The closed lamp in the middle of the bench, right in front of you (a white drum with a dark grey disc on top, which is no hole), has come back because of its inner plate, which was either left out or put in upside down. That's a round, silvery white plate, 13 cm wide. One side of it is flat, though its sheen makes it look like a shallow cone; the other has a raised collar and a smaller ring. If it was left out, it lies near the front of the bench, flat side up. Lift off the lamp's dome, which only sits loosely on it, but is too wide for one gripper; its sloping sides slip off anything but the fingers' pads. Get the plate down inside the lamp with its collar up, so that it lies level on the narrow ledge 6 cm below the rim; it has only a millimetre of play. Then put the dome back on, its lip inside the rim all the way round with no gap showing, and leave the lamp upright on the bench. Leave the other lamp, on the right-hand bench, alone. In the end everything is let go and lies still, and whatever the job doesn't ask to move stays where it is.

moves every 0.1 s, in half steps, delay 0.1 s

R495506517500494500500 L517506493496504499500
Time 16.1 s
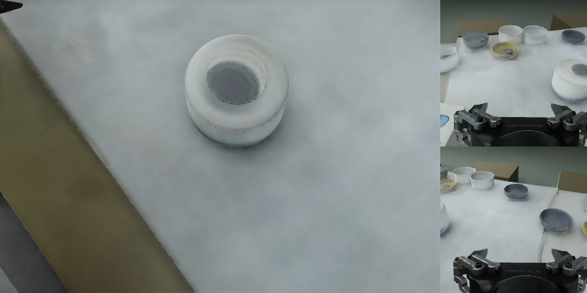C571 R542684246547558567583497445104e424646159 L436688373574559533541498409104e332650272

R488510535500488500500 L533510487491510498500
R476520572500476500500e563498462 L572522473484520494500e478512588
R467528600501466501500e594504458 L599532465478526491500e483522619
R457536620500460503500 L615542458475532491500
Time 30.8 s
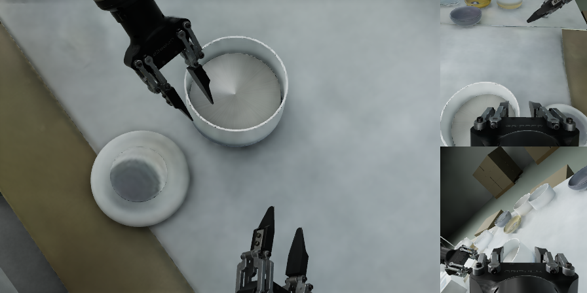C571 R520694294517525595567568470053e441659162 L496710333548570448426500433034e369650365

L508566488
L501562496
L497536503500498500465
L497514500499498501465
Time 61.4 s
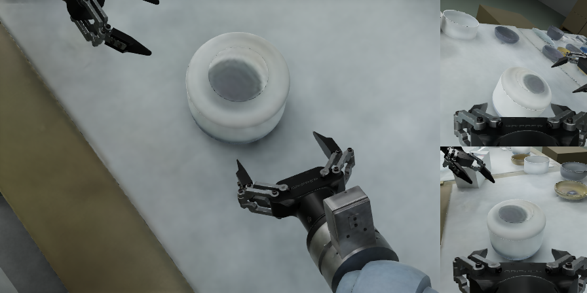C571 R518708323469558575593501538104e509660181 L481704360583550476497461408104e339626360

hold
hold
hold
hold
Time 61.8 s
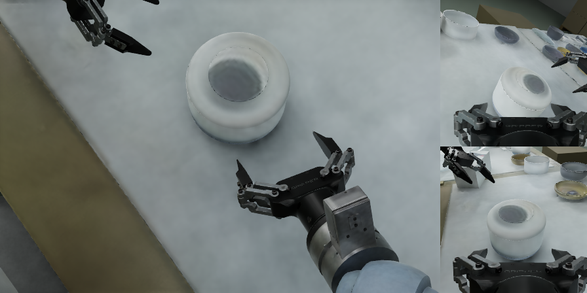C571 R518708323469558575593501538104e509660181 L481704360583550476497461408104e339626360

hold
hold
hold
hold
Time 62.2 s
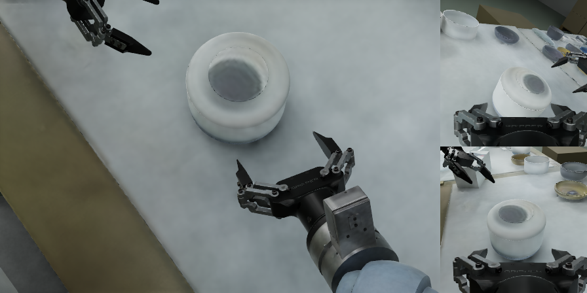C571 R518708323469558575593501538104e509660181 L481704360583550476497461408104e339626360

done
